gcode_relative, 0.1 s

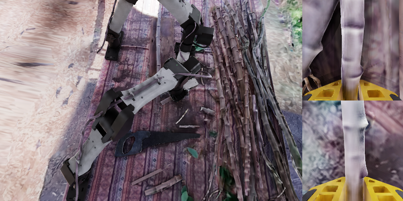R 358 52 47, 15 9 -98, 60 -80 2, 16. L 378 270 18, 0 -10 -100, -100 10 -1, 15. Camera 274 -247 729, -4 35 -93, 99 12 0

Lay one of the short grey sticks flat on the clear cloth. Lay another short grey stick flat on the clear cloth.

T1 G91 G1 X-7.2 Y-4.2 Z3.5 A-0.8 B0.6 C1.6 S0.3
T2 G91 G1 X2.0 Y0.1 Z-1.0 A0.1 B-1.0 C0.0 S2.5
